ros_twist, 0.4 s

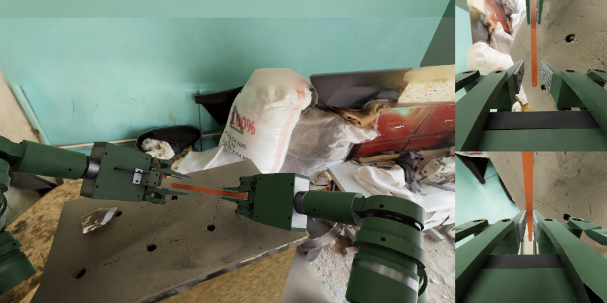R 495 -6 561, 64 54 -54, -70 13 -70, 11. L 504 110 582, 55 -51 -66, -70 14 -70, 29. Base. Camera 106 -2 942, 83 0 -55, 0 -100 0

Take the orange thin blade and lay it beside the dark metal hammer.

right_twist: {linear: {x: -0.013, y: 0.031, z: 0.037}, angular: {x: 0.00, y: 0.00, z: 0.00}}
right_gripper: {position: 0.006}
left_twist: {linear: {x: 0.000, y: 0.000, z: 0.001}, angular: {x: 0.00, y: 0.00, z: 0.00}}
left_gripper: {position: 0.028}
cmd_vel: {linear: {x: 0.000, y: 0.000}, angular: {z: 0.000}}
